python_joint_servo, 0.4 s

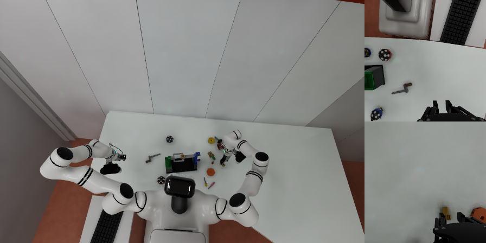R joints 59 81 33 56 85 -72 -14, 362 -269 66, -6 -5 -100, -72 70 1, 32. L joints -63 -19 3 -117 -111 27 -33, 268 361 216, 22 -7 -97, -16 98 -10, 20. Camera -161 6 1423, 51 2 -86, 8 -100 3
right.servo_j([1.031, 1.419, 0.581, 0.986, 1.479, -1.261, -0.250])
right.gripper.move(0.032)
left.servo_j([-1.096, -0.326, 0.048, -2.038, -1.936, 0.464, -0.582])
left.gripper.move(0.020)

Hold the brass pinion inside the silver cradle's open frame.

right.servo_j([1.013, 1.484, 0.562, 0.905, 1.461, -1.211, -0.288])
right.gripper.move(0.033)
left.gripper.move(0.019)
